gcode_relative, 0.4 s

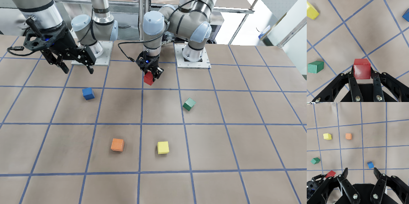R 473 -222 323, 5 6 -100, -4 -100 -6, 88. L 327 43 132, 0 0 -100, -55 -83 0, 50. Camera 814 18 707, -50 6 -87, 2 100 6

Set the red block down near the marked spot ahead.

T2 G91 G1 X55.7 Y-26.3 Z-33.1 A0.0 B-0.1 C18.1 S37.6
